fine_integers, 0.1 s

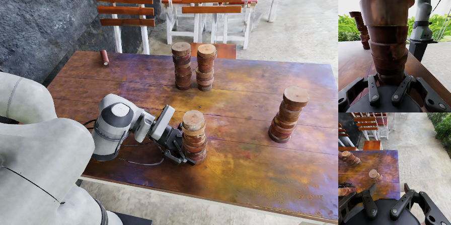R 349 -347 402, 50 -2 -87, -2 -100 1, 88. L 308 69 13, -18 -90 -40, -98 20 1, 74. Camera -97 -1 707, 62 22 -75, 23 -97 -10
34880,-34730,40225,30198,-204,8037,8780,30793,6885,1253,13297,-16135,8604,7425

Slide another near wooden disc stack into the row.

34879,-34728,40229,30198,-204,8037,8780,31084,7194,2225,13314,-16193,8633,3355
